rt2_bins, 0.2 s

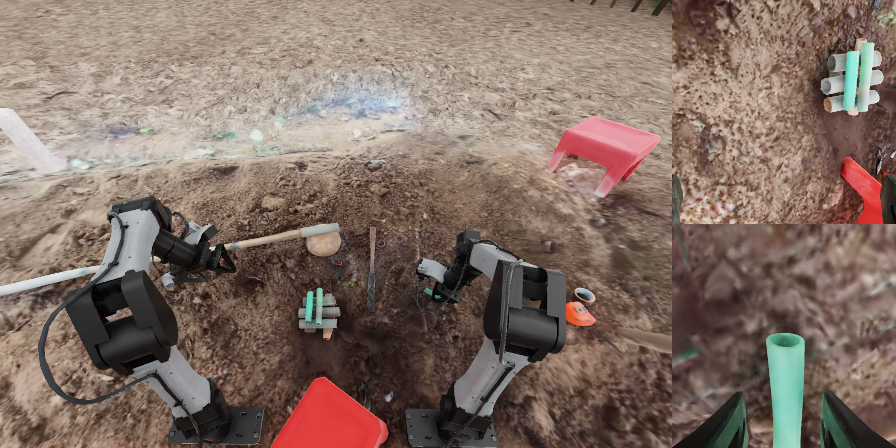R 333 -307 48, 10 19 -98, 90 -44 0, 39. L 298 302 201, 7 -50 -86, -3 -86 50, 96. Camera -90 8 835, 66 -1 -75, 1 -100 2

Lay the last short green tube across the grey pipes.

0 127 128 126 129 129 128 153 128 128 128 128 128 128 6
